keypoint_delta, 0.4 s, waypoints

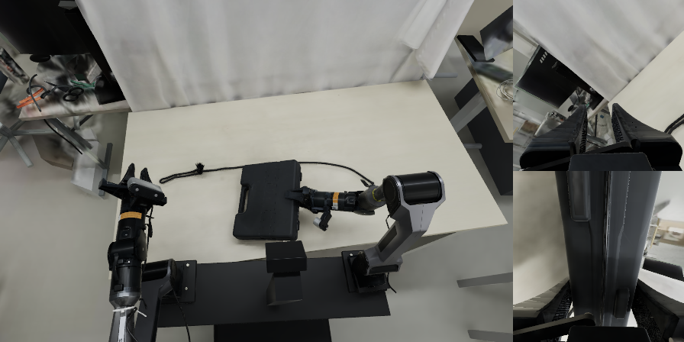R 110 846 327, -88 41 23, -42 -91 1, 58. L -321 635 326, -18 16 97, 67 74 0, 28. Camera 956, -1 89 45, 100 1 0

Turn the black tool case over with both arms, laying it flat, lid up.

R499500497481462496516534495 L499511504500519493497510499
